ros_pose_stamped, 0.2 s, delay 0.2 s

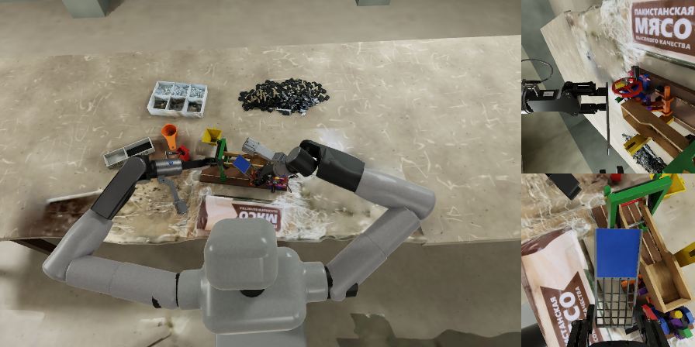R 391 -30 188, 28 47 -84, 86 -52 -1, 49. L 414 102 254, 30 -87 -40, 27 47 -84, 13. Camera -122 -22 1145, 48 -1 -88, -5 -100 -1
right_pose: {position: {x: 0.3911, y: -0.0296, z: 0.1878}, orientation: {x: -0.835, y: -0.470, z: -0.247, w: 0.144}}
right_gripper: {position: 0.0486}
left_pose: {position: {x: 0.4139, y: 0.1022, z: 0.2545}, orientation: {x: 0.038, y: 0.834, z: -0.511, w: 0.203}}
left_gripper: {position: 0.0127}

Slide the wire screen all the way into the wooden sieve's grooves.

right_pose: {position: {x: 0.3909, y: -0.0294, z: 0.1876}, orientation: {x: -0.835, y: -0.471, z: -0.246, w: 0.144}}
right_gripper: {position: 0.0060}
left_pose: {position: {x: 0.4228, y: 0.0771, z: 0.2443}, orientation: {x: 0.037, y: 0.835, z: -0.511, w: 0.203}}
left_gripper: {position: 0.0121}
